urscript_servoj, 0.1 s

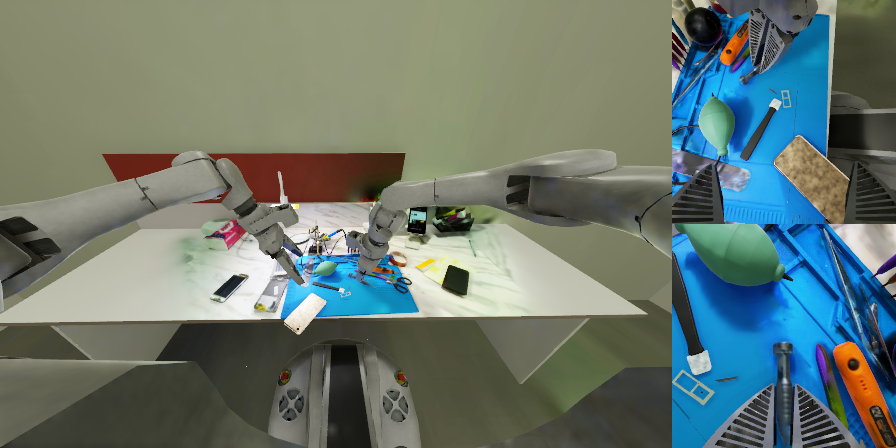R joints 5 -31 -106 -89 96 -58 -15, 321 -67 31, 27 12 -95, 78 -61 15, 14. L joints 26 67 56 -117 -26 54 -67, 236 144 164, 8 -46 -88, -98 -18 0, 119. Base. Camera -236 25 592, 87 1 -50, 1 -100 0
servoj([0.0819, -0.5437, -1.8578, -1.5517, 1.6752, -1.0082, -0.2660]) # right
rq_move(224) # right
servoj([0.4456, 1.1616, 0.9699, -2.0436, -0.4478, 0.9402, -1.1771]) # left
rq_move(2) # left
set_base([0.000, 0.000, 0.0000])

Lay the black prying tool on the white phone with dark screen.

servoj([0.1083, -0.5536, -1.8463, -1.5688, 1.7036, -1.0352, -0.2741]) # right
rq_move(244) # right
set_base([0.000, 0.000, 0.0002])
